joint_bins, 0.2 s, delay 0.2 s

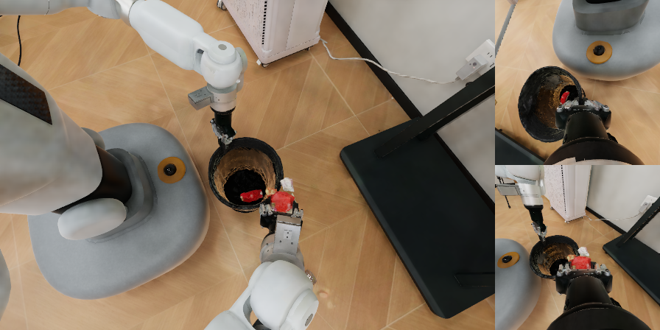R joints -66 16 14 107 39 -28 -38, 445 -271 420, 41 52 -74, 82 -57 5, 57. L joints 10 -64 47 -88 19 -21 77, 376 -30 309, -20 -28 -94, -21 95 -24, 12. Camera 309 -348 1049, 15 30 -94, 90 -44 0

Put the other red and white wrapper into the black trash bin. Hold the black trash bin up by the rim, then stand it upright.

149 150 101 117 93 146 108 39 127 128 130 128 127 128 126 0
